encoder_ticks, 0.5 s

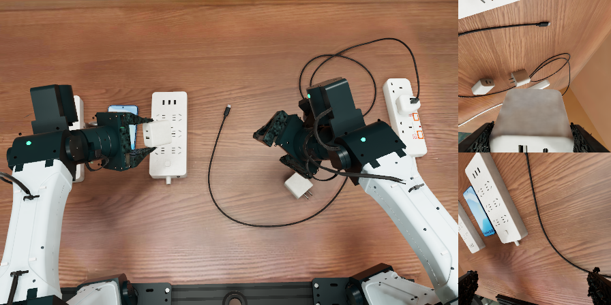R joints 22 79 62 -46 -25 57, 282 -65 185, 23 55 -80, -43 -69 -59, 75. L joints 8 79 60 -49 45 -82, 307 172 203, 37 -66 -65, 88 3 47, 47. Camera 47 29 905, 30 -1 -95, -3 -100 0
2294,2946,2758,1530,1758,2697,75,2142,2947,2734,1490,2558,1112,47

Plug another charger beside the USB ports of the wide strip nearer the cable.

2268,2929,2701,1392,1907,2007,76,2269,3110,2892,1298,2174,1222,4
